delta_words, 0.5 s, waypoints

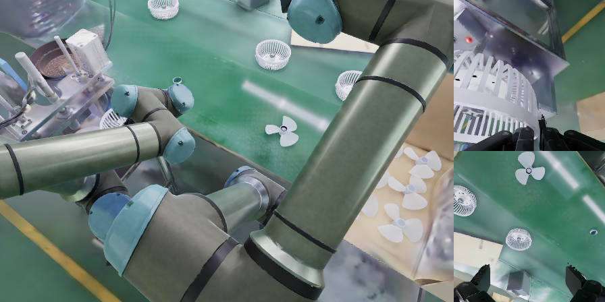R 190 351 589, 1 80 60, -99 11 -13, 87. L -342 732 488, -73 68 1, 5 6 -100, 8. Camera 864, 1 85 53, 100 -1 0

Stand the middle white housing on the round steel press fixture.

R right 0 tipaway 0 L left 25 down 2 near 21 tipaway 1 ccw 4 tipleft 2 close 8
